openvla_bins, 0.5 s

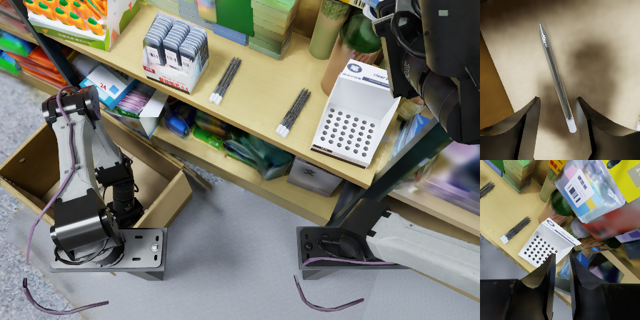R 192 -136 432, -1 -66 75, 92 -30 -25, 15. L -327 194 1129, -19 76 63, -64 -58 50, 41. Camera 1154, 1 -39 -92

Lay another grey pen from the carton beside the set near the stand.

128 128 128 128 128 128 43 128 130 132 129 128 128 121
